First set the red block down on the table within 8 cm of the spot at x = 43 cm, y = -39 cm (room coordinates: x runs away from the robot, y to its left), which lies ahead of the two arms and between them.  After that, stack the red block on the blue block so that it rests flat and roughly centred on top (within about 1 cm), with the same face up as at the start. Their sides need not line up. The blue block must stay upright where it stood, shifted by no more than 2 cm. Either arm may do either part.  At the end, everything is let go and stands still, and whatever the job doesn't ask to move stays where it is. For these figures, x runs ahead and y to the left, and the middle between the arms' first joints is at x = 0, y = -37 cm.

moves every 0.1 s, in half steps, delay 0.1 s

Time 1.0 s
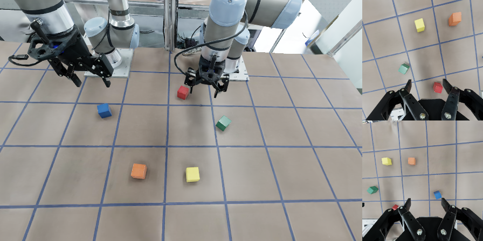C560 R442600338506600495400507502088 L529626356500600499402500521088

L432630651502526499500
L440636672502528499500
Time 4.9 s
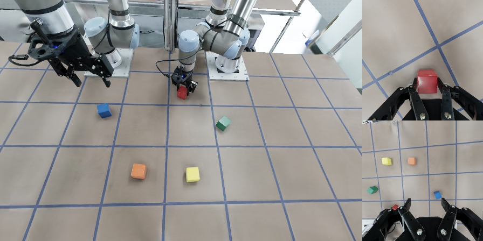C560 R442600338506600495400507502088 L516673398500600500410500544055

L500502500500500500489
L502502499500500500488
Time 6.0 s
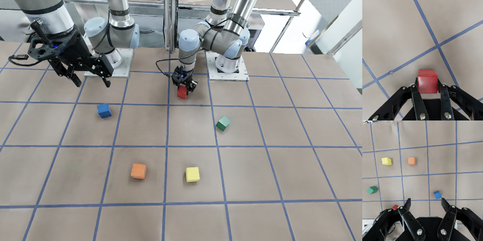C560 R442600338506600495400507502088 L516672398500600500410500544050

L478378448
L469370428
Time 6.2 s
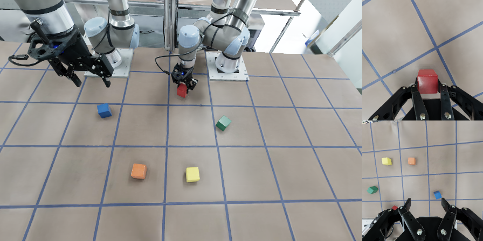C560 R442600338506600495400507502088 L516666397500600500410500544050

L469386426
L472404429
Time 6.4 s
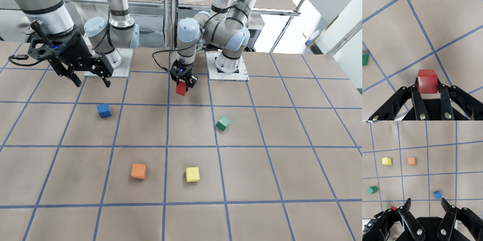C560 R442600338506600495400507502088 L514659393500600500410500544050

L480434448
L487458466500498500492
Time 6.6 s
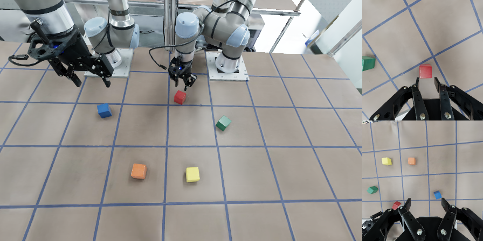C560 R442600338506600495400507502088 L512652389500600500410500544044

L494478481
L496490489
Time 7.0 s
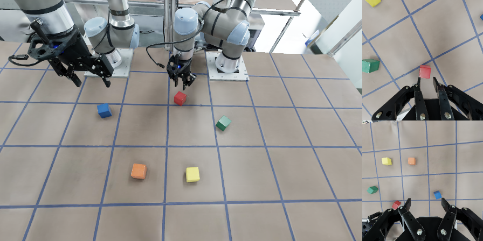C560 R442600338506600495400507502088 L511649386500600500410500544038

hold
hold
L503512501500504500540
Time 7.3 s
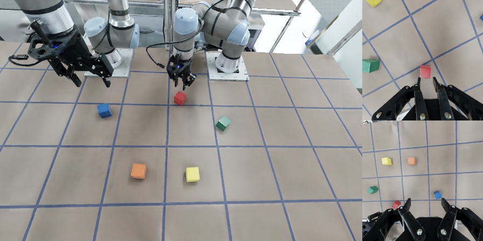C560 R442600338506600495400507502088 L511649386500600500410500543038

L503524503500506500540
L506536505500508500540
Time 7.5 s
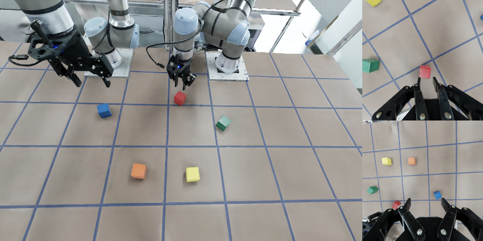C560 R442600338506600495400507502088 L511649386500600499410500544039

L506544506500510500540
L506548506502510499532
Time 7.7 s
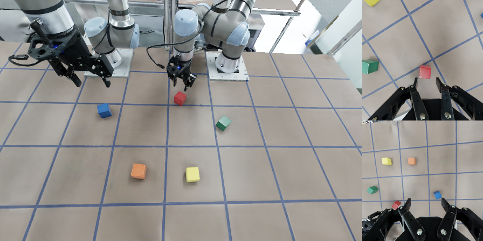C560 R442600338506600495400507502088 L511651386500600499411500546071

L508550506502510499516
L506544506502508499509
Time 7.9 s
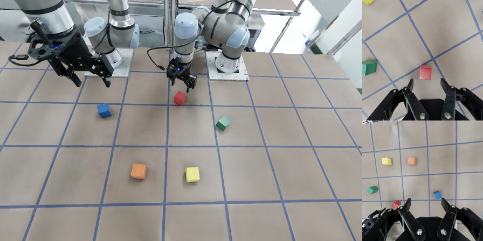C560 R442600338506600495400507502088 L512654387500600500412500548079

L506544505500508500508
L503544503500508500500
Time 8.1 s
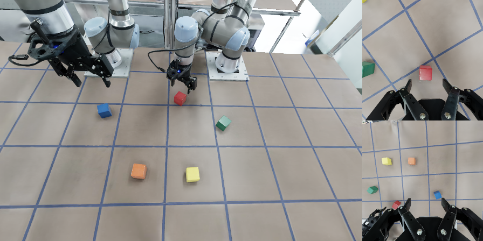C560 R442600338506600495400507502088 L512657387500600500413500549087

L503546501500508500500
L503550501500506500500
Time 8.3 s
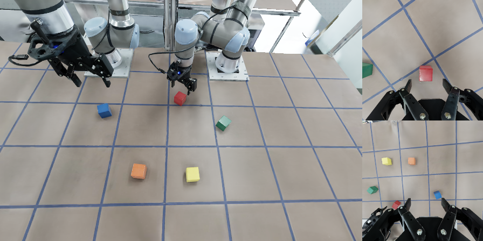C560 R442600338506600495400507502088 L512659387500600500414500551087

L503550501502506499500
L503552501502506499500
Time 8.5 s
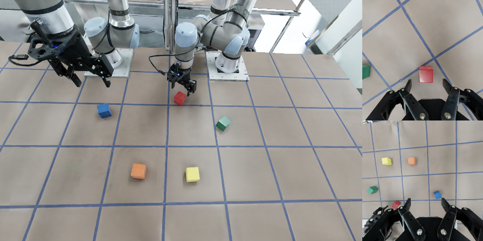C560 R442600338506600495400507502088 L512661387500600500414500552087

L503544501
L501546502500504500493
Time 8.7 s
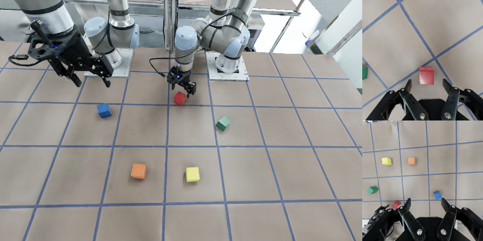C560 R442600338506600495400507502088 L512665387500600500415500553087

L500546500500502500493
L500544500500502500493
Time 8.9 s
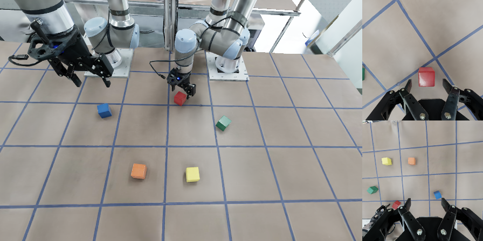C560 R442600338506600495400507502088 L513667388500600500416500553087

L500538500500500500485
L500532500500500500491
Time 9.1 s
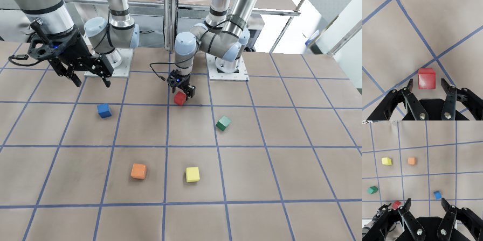C560 R442600338506600495400507502088 L512670387500600500416500554080

L500524500500500500486
L500516500500500500486
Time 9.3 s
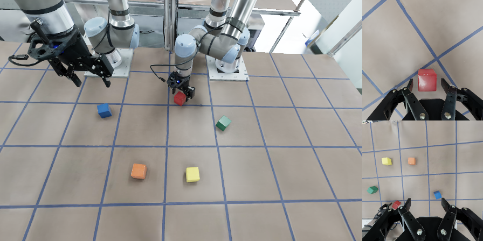C560 R442600338506600495400507502088 L512672387500600500416500554072

L500512500502500499488
L500508500502500499489
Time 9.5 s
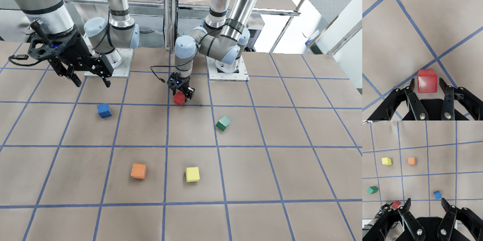C560 R442600338506600495400507502088 L512673387500600500416500554067

L500506500502500499472
L500504500500500500472
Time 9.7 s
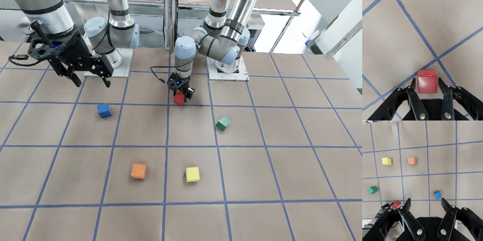C560 R442600338506600495400507502088 L513673388500600500416500554061

L500502500500500500477
L500500500500500500478
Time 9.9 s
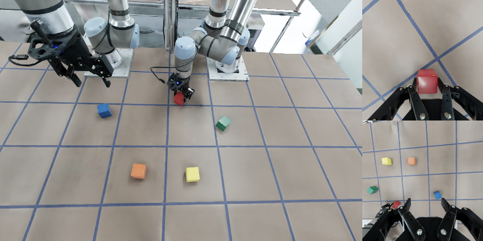C560 R442600338506600495400507502088 L513673388500600500416500554050

L500500500500500500488
L500500500500500500488
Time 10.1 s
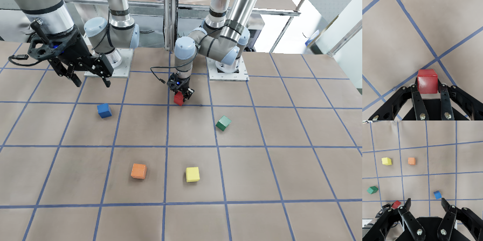C560 R442600338506600495400507502088 L513673388500600500416500554050

L500500500500500500488
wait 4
L500482500
L500464500
L496426487
L490394476
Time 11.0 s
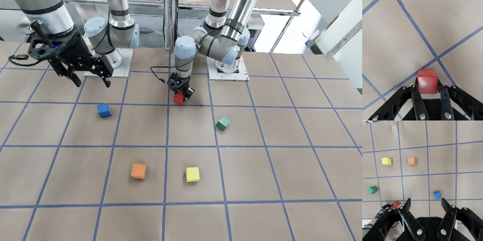C560 R442600338506600495400507502088 L513672388500600500416500554050

L479376454
L472368437
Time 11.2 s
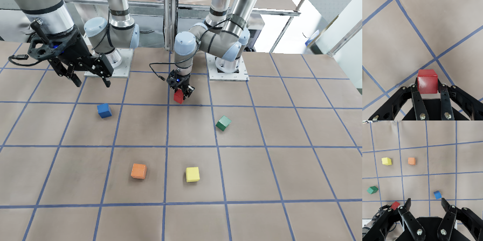C560 R442600338506600495400507502088 L512665386500600500416500554050

L472384436
L472400437
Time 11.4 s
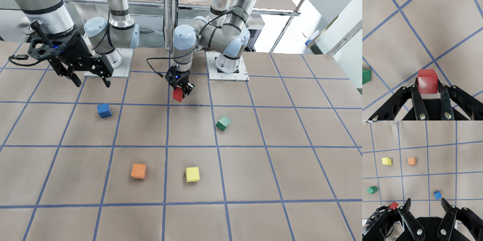C560 R442600338506600495400507502088 L511659383500600500416500554050

L481430453
L489456470
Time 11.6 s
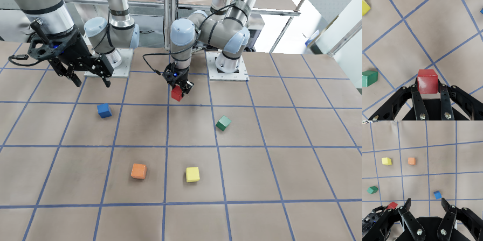C560 R442600338506600495400507502088 L508651379500600500416500554050

L495474483
L497486490
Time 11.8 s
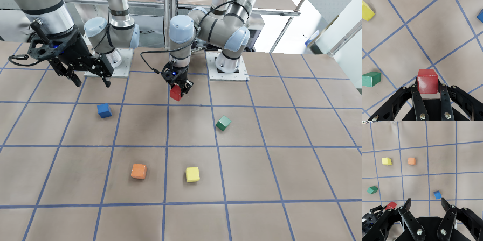C560 R442600338506600495400507502088 L508649377500600500416500554050

L498492494
L499496496
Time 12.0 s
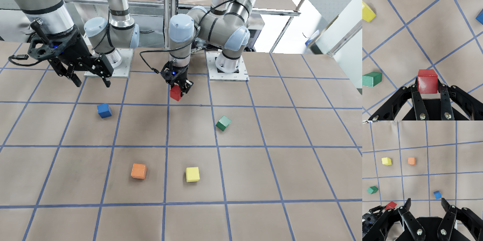C560 R442600338506600495400507502088 L508649377500600500416500554050

L499496498
hold
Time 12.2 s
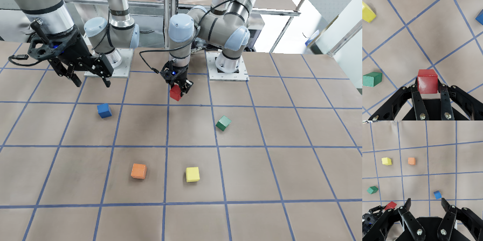C560 R442600338506600495400507502088 L508648377500600500416500554050

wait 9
L498504492500496500490
L489514472500482500490
L476530445500464500490
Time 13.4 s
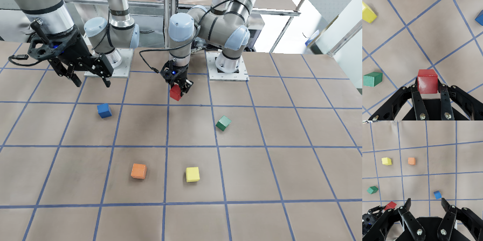C560 R442600338506600495400507502088 L507648376500600500415500553050

L462548413500446500490
L451568390500430500490
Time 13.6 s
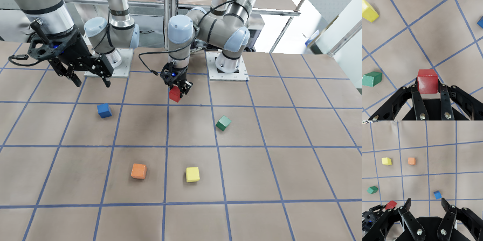C560 R442600338506600495400507502088 L506650373500600500411500546050

L445582377500420500490
L445590377500418500490
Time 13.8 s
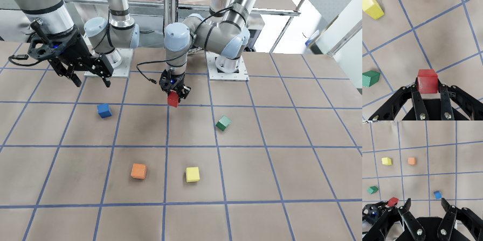C560 R442600338506600495400507502088 L504653368500600500407500536050

L450590388500424500490
L462576413500440500490
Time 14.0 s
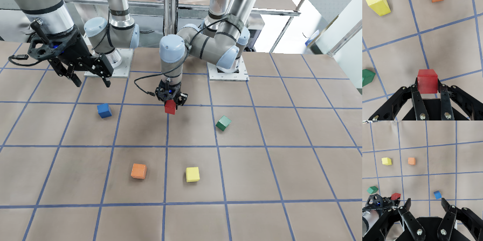C560 R442600338506600495400507502088 L499659358500600500401500515050

L475554441500458500490
L485534465500476500490
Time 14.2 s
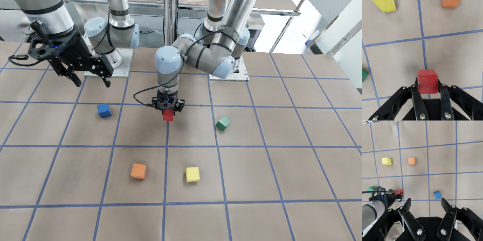C560 R442600338506600495400507502088 L497663353500600500400500503050

L492520482500488500490
L497510490
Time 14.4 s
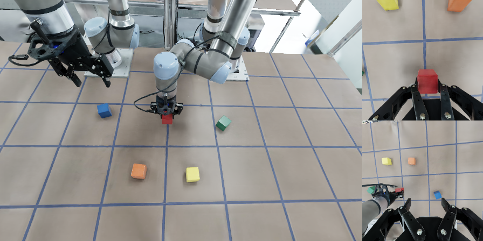C560 R442600338506600495400507502088 L496665351500600500400500498050

L499506496
L499504498
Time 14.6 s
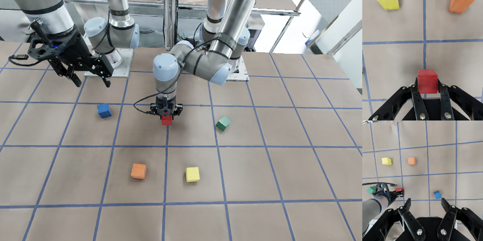C560 R442600338506600495400507502088 L496665351500600500400500498050

hold
hold
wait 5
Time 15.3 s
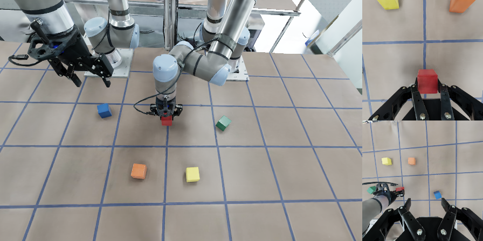C560 R442600338506600495400507502088 L496666351500600500400500498050

hold
L501506502
L501510502
L501516502
L501518502
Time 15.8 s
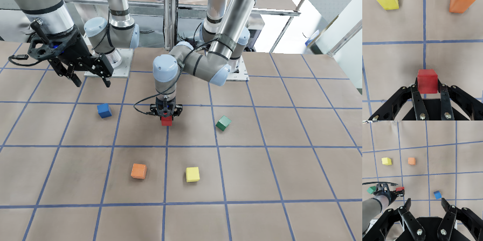C560 R442600338506600495400507502088 L496666351500600500400500498050

L501518502
L501518502
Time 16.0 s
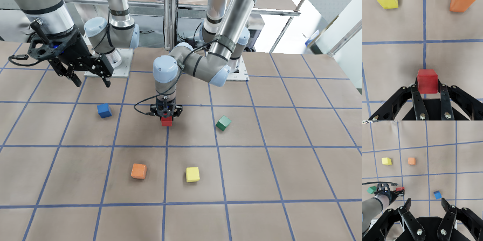C560 R442600338506600495400507502088 L496667351500600500400500498050

L501516502
L501516502
